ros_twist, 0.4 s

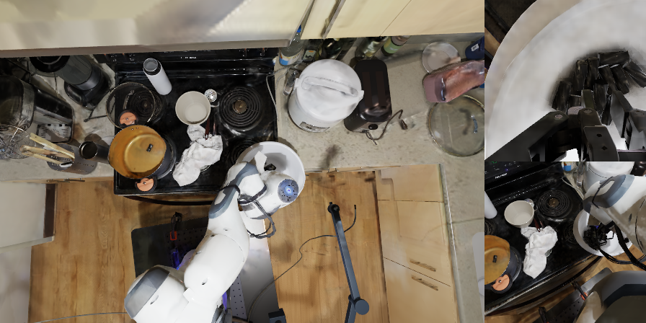R 324 -314 123, 23 17 -96, 64 -77 2, 21. Camera 261 -240 1250, 12 -2 -99, -19 -98 0

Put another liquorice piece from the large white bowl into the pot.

twist: {linear: {x: 0.007, y: 0.004, z: -0.050}, angular: {x: 0.03, y: -0.05, z: 0.01}}
gripper: {position: 0.021}
